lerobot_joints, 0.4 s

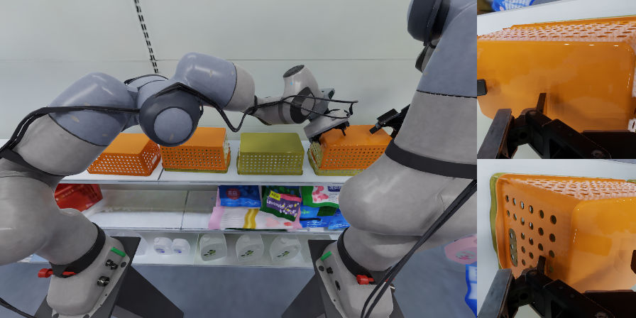R joints 0 18 -43 -120 39 101 -66, 422 -589 157, 2 59 -80, -5 80 59, 88. L joints -55 58 -7 -61 -24 149 -38, 423 -424 144, 1 -61 -80, 4 79 -61, 88. Camera -210 -63 643, 72 2 -69, 2 -100 -1
{"right_j1.pos": 0.2, "right_j2.pos": 17.6, "right_j3.pos": -43.5, "right_j4.pos": -119.9, "right_j5.pos": 39.4, "right_j6.pos": 101.4, "right_j7.pos": -65.6, "right_grip.pos": 100, "left_j1.pos": -54.9, "left_j2.pos": 57.7, "left_j3.pos": -7.3, "left_j4.pos": -60.6, "left_j5.pos": -24.0, "left_j6.pos": 148.8, "left_j7.pos": -38.0, "left_grip.pos": 100}

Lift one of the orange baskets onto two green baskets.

{"right_j1.pos": 2.8, "right_j2.pos": 5.9, "right_j3.pos": -43.3, "right_j4.pos": -120.2, "right_j5.pos": 33.9, "right_j6.pos": 94.6, "right_j7.pos": -54.8, "right_grip.pos": 100, "left_j1.pos": -55.4, "left_j2.pos": 52.1, "left_j3.pos": -6.7, "left_j4.pos": -58.4, "left_j5.pos": -23.4, "left_j6.pos": 143.5, "left_j7.pos": -41.7, "left_grip.pos": 100}
